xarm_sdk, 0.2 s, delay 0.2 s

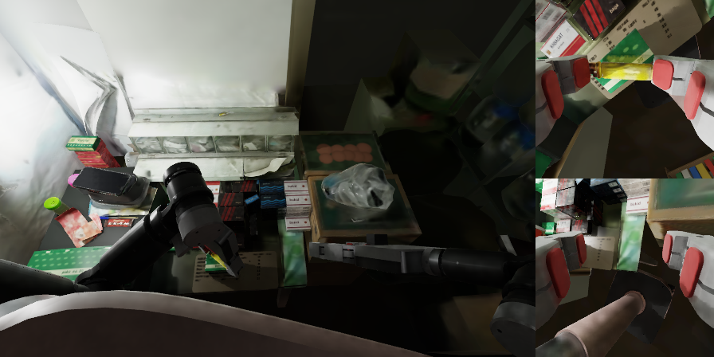R 351 -102 209, 28 51 -82, 32 -85 -42, 106. L 285 200 124, 0 0 -100, -45 -89 0, 66. Base. Head 12 54. Camera 79 17 878, 56 12 -82, 21 -98 0
right.set_servo_cartesian([350.9, -102.1, 209.5, -153.0, -23.5, 9.3])
right.set_gripper_position(850)
left.set_servo_cartesian([284.6, 200.2, 123.8, 179.9, -0.1, -26.8])
left.set_gripper_position(530)
base.move(0.0, 0.0, 0.0)
head.move(12.0, 54.0)

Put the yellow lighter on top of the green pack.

right.set_servo_cartesian([350.9, -102.4, 209.3, -153.0, -23.5, 9.2])
left.set_servo_cartesian([288.2, 199.2, 107.6, 180.0, -0.4, -26.9])
left.set_gripper_position(488)
head.move(11.9, 53.9)
